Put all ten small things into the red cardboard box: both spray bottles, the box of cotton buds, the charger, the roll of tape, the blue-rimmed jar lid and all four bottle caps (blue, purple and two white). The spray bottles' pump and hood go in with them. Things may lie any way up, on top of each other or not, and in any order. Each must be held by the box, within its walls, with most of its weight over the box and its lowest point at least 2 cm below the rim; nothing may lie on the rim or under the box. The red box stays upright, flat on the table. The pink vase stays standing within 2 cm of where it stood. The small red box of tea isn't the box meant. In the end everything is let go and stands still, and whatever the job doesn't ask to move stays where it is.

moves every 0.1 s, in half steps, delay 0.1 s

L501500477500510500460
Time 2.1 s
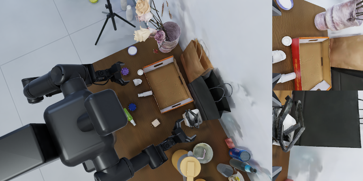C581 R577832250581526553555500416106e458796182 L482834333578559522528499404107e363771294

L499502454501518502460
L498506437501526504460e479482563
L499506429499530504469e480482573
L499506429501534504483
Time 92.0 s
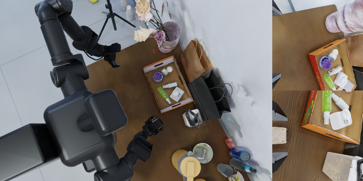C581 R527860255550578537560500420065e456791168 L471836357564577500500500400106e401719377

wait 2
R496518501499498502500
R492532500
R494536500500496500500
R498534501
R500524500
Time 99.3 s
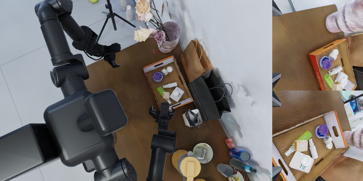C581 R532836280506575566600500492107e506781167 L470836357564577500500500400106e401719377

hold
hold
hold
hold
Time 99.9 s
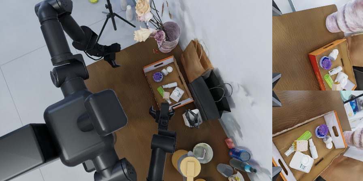C581 R532836280506574566600500492107e506781167 L470836357564577500500500400106e401719377

done
